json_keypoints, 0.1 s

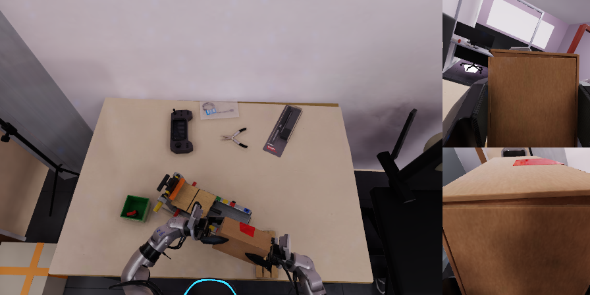R 224 -100 208, 27 95 17, 91 -19 -36, 60. L 254 -27 251, -8 -95 29, -92 19 36, 56. Camera 67 -24 1099, 48 3 -88, 5 -100 -1
{"right": {"points": [192.1, -214.0, 186.7, 187.7, -92.6, 222.1, 260.8, -108.0, 193.2]}, "left": {"points": [264.3, 88.0, 216.3, 219.3, -19.4, 264.3, 289.3, -33.7, 237.1]}}

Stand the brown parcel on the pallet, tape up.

{"right": {"points": [191.7, -213.1, 186.9, 192.7, -93.0, 220.0, 254.2, -105.7, 195.7]}, "left": {"points": [263.9, 87.8, 216.3, 221.9, -20.2, 262.9, 285.4, -33.2, 238.3]}}
